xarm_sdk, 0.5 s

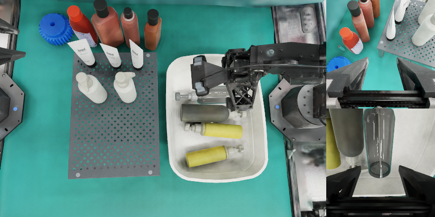R 42 -226 102, 3 -10 -99, 100 6 2, 65. L 80 261 278, 26 -68 -68, -93 -36 0, 46. Camera -127 -8 691, 18 -5 -98, 0 -100 5
right.set_servo_cartesian([41.8, -226.2, 102.3, 178.6, 6.0, 93.1])
right.set_gripper_position(839)
left.set_servo_cartesian([80.3, 260.7, 277.9, 179.9, -47.1, -68.9])
left.set_gripper_position(600)

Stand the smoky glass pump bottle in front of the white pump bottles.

right.set_servo_cartesian([42.0, -228.6, 92.9, 179.7, 7.0, 93.2])
right.set_gripper_position(850)
left.set_servo_cartesian([80.5, 260.8, 278.1, 180.0, -47.1, -68.9])
left.set_gripper_position(605)
